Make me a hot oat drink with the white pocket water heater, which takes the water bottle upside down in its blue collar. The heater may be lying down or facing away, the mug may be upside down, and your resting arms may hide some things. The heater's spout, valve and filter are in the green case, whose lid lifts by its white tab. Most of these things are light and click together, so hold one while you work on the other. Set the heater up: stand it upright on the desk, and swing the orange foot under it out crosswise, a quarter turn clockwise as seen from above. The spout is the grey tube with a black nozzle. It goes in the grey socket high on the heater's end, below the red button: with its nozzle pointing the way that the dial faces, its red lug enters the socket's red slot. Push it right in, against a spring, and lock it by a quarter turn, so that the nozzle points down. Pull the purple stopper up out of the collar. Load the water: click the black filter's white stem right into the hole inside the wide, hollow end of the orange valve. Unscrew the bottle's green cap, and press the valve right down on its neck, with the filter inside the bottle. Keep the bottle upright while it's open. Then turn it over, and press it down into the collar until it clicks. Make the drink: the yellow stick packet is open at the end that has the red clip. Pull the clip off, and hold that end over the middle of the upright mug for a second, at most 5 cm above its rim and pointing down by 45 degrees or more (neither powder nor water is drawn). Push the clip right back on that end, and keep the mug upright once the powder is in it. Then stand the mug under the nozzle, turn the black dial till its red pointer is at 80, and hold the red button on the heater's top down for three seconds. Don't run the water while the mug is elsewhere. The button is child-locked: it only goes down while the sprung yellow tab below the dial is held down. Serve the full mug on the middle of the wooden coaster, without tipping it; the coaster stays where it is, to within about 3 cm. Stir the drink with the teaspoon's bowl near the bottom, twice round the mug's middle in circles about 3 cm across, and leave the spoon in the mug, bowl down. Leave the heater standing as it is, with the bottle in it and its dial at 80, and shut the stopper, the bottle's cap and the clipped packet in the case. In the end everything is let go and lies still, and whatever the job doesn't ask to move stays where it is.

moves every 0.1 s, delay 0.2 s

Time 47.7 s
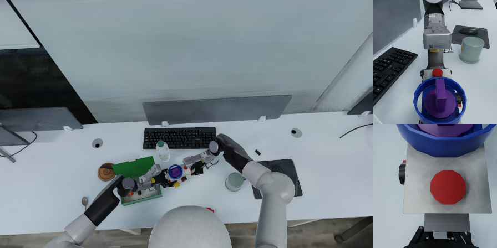C560 R498813350448582477460500591020e577727305 L476795339578553534541500409054e379740254

R501499496500508500490
R502499491500516500490
R503499488500518501490
R503499488500518501490
R502499488500518501490
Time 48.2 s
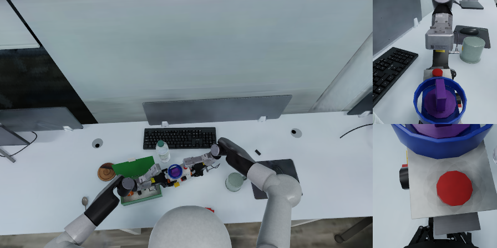C560 R499813347445582488480501598020e585727301 L476795339577553535541500409054e379740254

R501499487500518501490
R500499487500518501490
R500499488500518501490
R498499488500518500490
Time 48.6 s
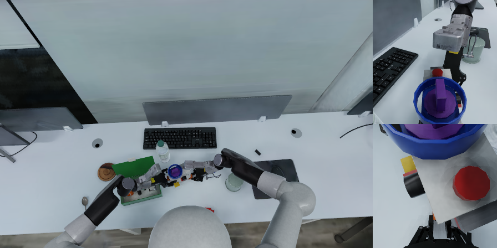C560 R499813342443582503506501600020e595729295 L475795339577553535541500409054e379740254

R498499488501518500490
R497499488501518501490e511521481
R496499488500518501490e508524481
R495499489500518501490
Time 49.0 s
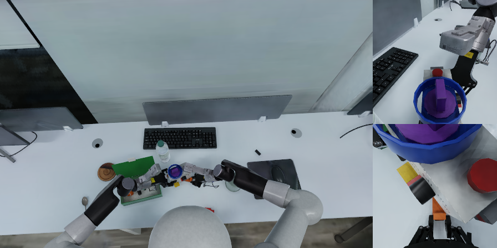C560 R498813338447583518533500595020e600734289 L476795339577553535541500409054e379740254

R494499490500518501490
R493499490500518501490
R492499490501518501490
R491499491501518501490
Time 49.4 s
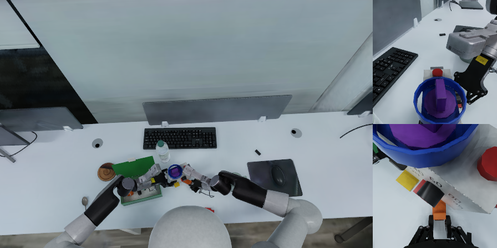C560 R497813334452583530554501584020e600743284 L476795339578553535541500409054e379740254

R491499492500518501490
R490499493500518501490
R489499493501519501490
R489499495501517501490e476529489
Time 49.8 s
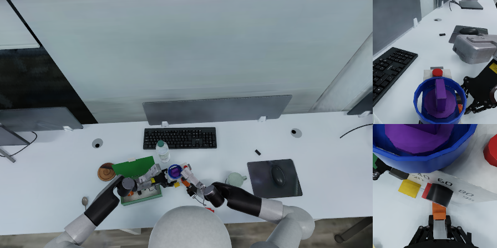C560 R494813330463582543576500565020e594754279 L476795339578553535541500409054e379740254

R490499496500514501490
R491499497500512501490
R492499498500512501490
R492499498500512501490
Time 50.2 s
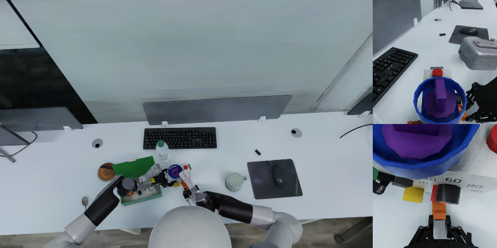C560 R491813328471582549586500551020e587762276 L476795339577553535541500409054e379740254

R492499498500511501490
R494499499500508501490
R496499501500504501490
R498499501
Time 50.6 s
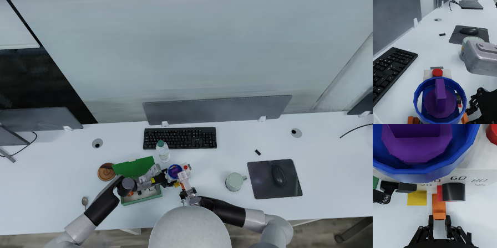C560 R489813326479582553592500538020e581766275 L476795339577553535541500409054e379740254

R498499502
R498499502
R498499502
R498499501
R498499501
R498499502
R498499502501500501517 L500500500500500500516
R498499501500500501517 L500500500500500500516
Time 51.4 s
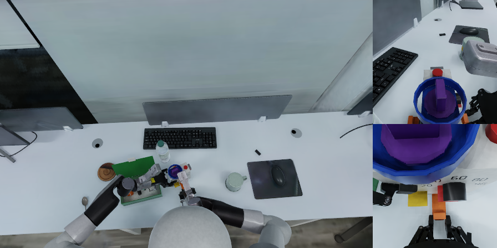C560 R489813326479582553593500537020e580767275 L476795339577553535541500409054e379740254

R499499501500501500515 L500500500500500500514
L498501503
L498501503
L498501502
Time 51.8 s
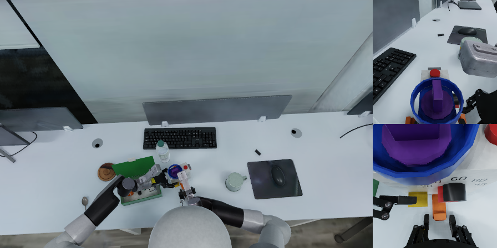C560 R489813327479582553593500537035e580767275 L476795338578553534540499408068e379740254

L498500502
R503485492500499502500 L486491496
R507469484501499504500 L474482490
R506468488502498510500 L466476489498500506500
R505475498502497515500e537479497 L467474489496501511500
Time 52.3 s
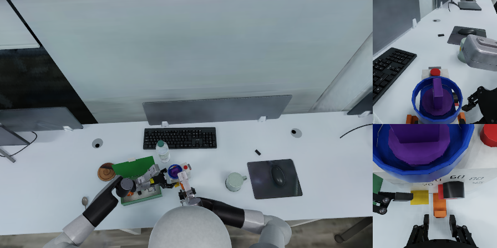C560 R489807323475581553593504538035e583765274 L472791337578553534540499408068e377736252

R504481504502497517500e540479489 L469474495496501514471
R507484507503497517500 L470479498496502516471
R506485504503496517500 L468485498496502516480
R508487503503496515500 L465489498496502516500
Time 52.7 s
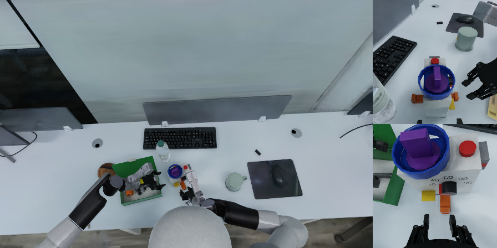C560 R489797324451569553586527544035e598757271 L457784332565571526538499407042e372726249

R507492502501498509500 L474494499497501511500
R506491500502497509492 L475498499497501510500
R503485498504495513492 L467504496496501513500
R506491499503497509494 L473502499497500510500
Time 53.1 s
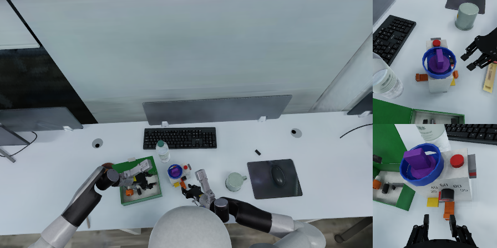C560 R490791324436556553577540550031e607751265 L446783330552583519535500406040e371722250

R506490498503497508500 L478511499497500509500
R504484497505495511500 L477522498496501512500
R506488498504496509500 L482520497496501510500
R507491497504496508500 L488523499496501509500
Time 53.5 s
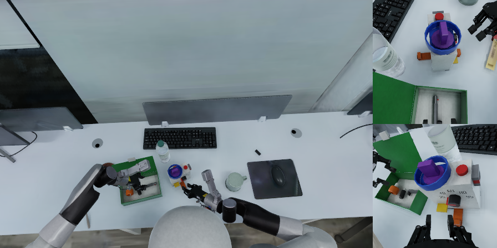C560 R490785324427544552568548556028e612746261 L437788329540591515534500406040e372722251

R506488497505495509500 L488530499496501510500
R507488497505495508500 L491533498496502509500
R507485498507493510500 L495518499498501505500
R507482497508491512500 L499505500
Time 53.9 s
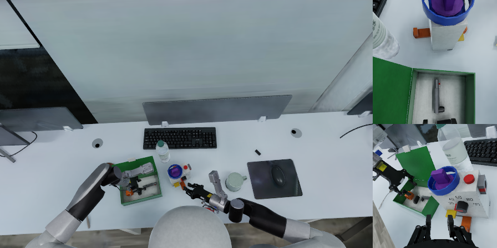C560 R492780322418530549557552564028e616742257 L432800328527596509533500405040e373724255

R508483499509491511500
R507483499510491510500
R506483500511490510500
R505483501511489509500
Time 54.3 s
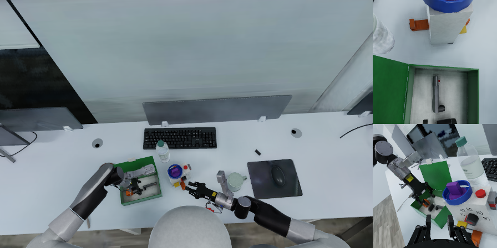C560 R493771321408508539538551578028e618739256 L432801328526596509533500405040e374725256

R504482502512489508500
R504480502512489508500e493512504
R504481502512488507500e491513506
R503482501512488507500
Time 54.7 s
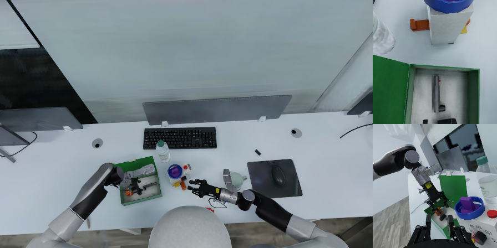C560 R495762320403489520515538591028e616742258 L431801328526596509533500405040e374725256

R503481502513487505500
R503480502513487504500 Le499494502
R502487503508493502500 Le499494502
R501489502507494502500 L498499501
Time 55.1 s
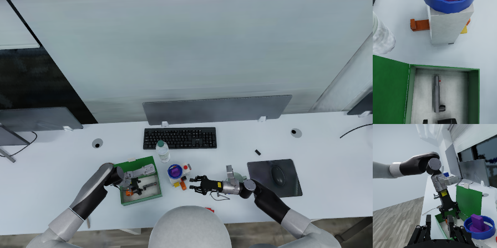C560 R497756320402481502497524597028e613745262 L432801328526596509533500405040e374724256

R502489499508491502500
R502487502508492502500
R500492502505496501500
R500494501504496501500
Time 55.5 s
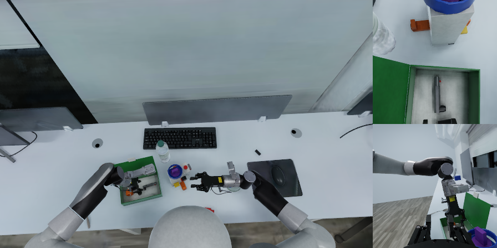C560 R497751320403479489486514598028e610747267 L432801328526596509532500405040e374723257

R501493500505494501500
R501492501505494501500
R501491501505495501500
R501492500505495501500
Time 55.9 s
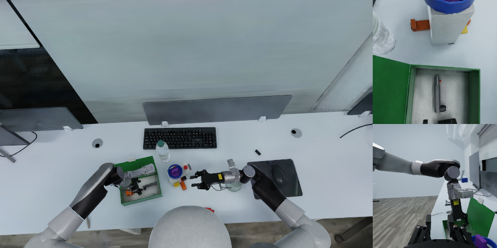C560 R498749320404478480478508597028e608747270 L431801328526596509533500405040e374723257

R501495500504497501500
R500498501
hold
hold
